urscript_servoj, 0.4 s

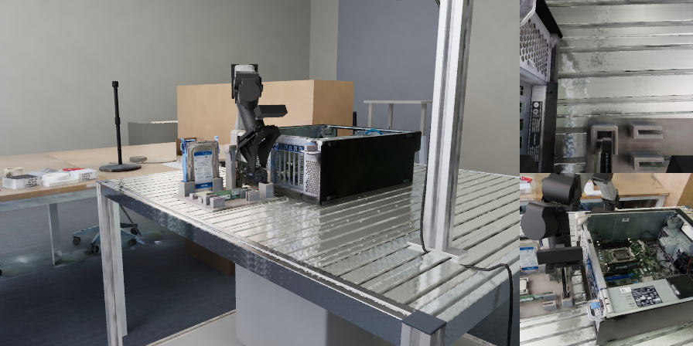R joints -3 139 128 -54 -16 -30, 540 -2 88, 43 25 -87, 51 -86 0, 32. Camera 1677 -135 283, -98 12 -18, 12 99 0
servoj([-0.0497, 2.4199, 2.2420, -0.9507, -0.2744, -0.5230])
rq_move(145)

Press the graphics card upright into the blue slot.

servoj([-0.0382, 2.4263, 2.2341, -0.9477, -0.2479, -0.5027])
